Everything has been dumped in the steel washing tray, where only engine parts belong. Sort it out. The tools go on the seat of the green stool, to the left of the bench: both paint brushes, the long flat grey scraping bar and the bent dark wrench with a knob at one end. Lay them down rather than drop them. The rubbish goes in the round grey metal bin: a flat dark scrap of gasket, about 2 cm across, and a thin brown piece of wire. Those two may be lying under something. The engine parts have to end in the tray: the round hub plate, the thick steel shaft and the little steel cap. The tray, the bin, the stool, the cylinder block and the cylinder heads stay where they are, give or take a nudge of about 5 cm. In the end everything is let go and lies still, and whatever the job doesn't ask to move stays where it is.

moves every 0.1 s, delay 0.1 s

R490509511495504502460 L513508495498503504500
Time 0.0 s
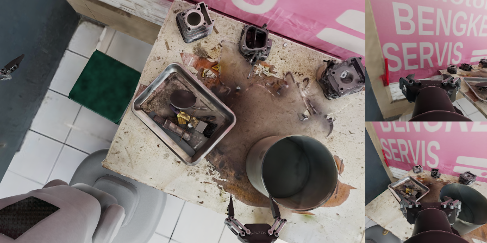C585 R543659218501558582600499500102e485622088 L381655320562524575577500436101e297657185

R480518521490507504460 L525515490496507508500
R462524535486508505460e536456508 L541522484494512512500e469470541
R457529541483511505460e559421521 L549527482493514515500e464460559
R448540541479513505460e582424545 L555532477493518515500
R445546542477515505463e600460573 L555531477493519514500
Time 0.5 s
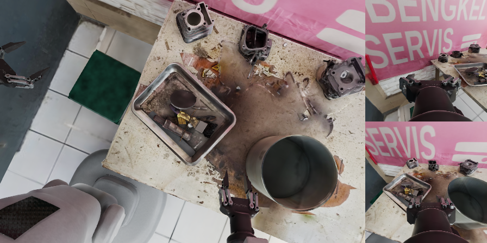C585 R534668231510571569598504482043e500610094 L398665313567542561565507424101e287644204

R439549545475511506478e610495602 L552533479493519513500e486433596
R434553547473508506490e611516631 L552533479493520512500e499421603
R431554549471506506500e600526654 L549537480493520511500
R432553548470504506500e577526667 L552542478493522512500e541582546
R443544541475502504500e548517649 L559544477493525510500e540649524
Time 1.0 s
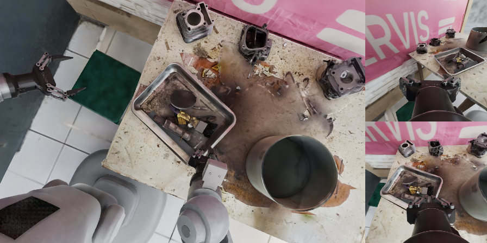C585 R514685250512589543594505465014e535606129 L422678303573560534537507407101e287604250

R460530534482501502500e519505612 L571540475492527506500e541675519
R487512518493501500500 L572535477492526503500e543673515
R501502507 L568531478491523501500e543667508
L552521486492515499500e532651493
Re500495502 L532511495494507497500e520628479
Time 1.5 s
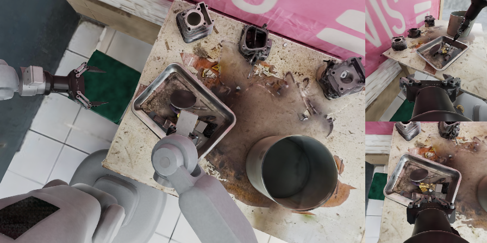C585 R501695260509597524593500463014e546609169 L443693293572569503503501400101e300614269

Re500495502 L510501504e507597468
L500499504e501581466
Le501581466
Le501581466
Le501581466
Le501581466
Le502581466
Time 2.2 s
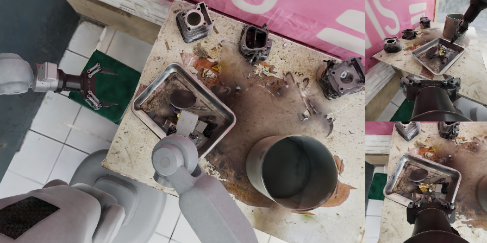C585 R501695260509597524593500463014e546609169 L446693294574567502503499400101e304623272

R501512504
R502524508
R502531506
R502530505e500500515
R502523503e500496513
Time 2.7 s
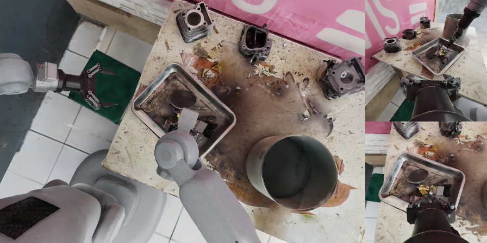C585 R502704264509596525593501463014e546610172 L446693294574567502503499400101e304623272

R503515502
R502511503
R501511502
R500508500
R500503499e500496504
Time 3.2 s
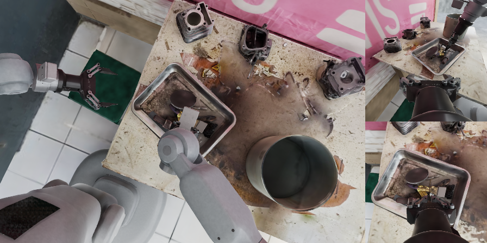C585 R503711265509596525593500463014e546610176 L446693294574567501503499400101e304623272

Re500496504
hold
hold
hold
R499501500499500500486
